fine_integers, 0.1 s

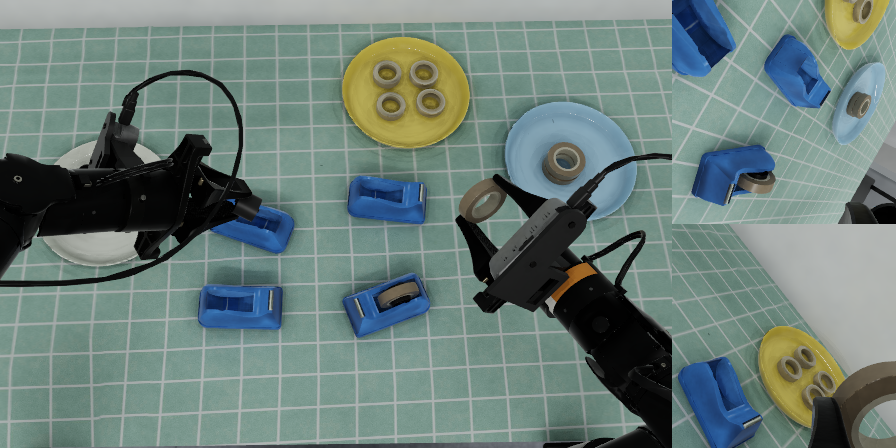R 257 -180 218, 84 44 -33, 54 -60 59, 50. L 274 84 211, 26 -73 -63, 48 -47 74, 24. Camera -1 0 858, 35 -3 -93, -3 -100 3
25671,-17979,21804,20678,13544,17528,4961,27384,8389,21088,21397,7067,284,2434

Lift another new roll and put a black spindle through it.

23451,-14940,23377,20190,14318,20013,4364,25919,6162,22443,20043,8621,-1398,1920
